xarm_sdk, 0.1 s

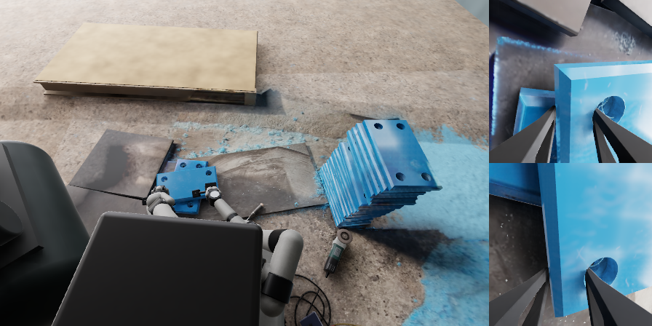R 491 189 54, 30 20 -93, 91 25 35, 39. L 422 455 52, 29 21 -93, 91 24 34, 39. Camera -131 -40 1349, 55 3 -83, 8 -100 2
right.set_servo_cartesian([491.4, 188.9, 54.2, 159.7, -6.0, 107.4])
right.set_gripper_position(365)
left.set_servo_cartesian([421.9, 455.0, 52.2, 160.0, -6.6, 107.4])
left.set_gripper_position(370)

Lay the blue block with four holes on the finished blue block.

right.set_servo_cartesian([490.8, 188.2, 52.5, 160.3, -6.3, 107.3])
right.set_gripper_position(0)
left.set_servo_cartesian([419.9, 454.6, 50.2, 160.2, -6.5, 107.6])
left.set_gripper_position(0)
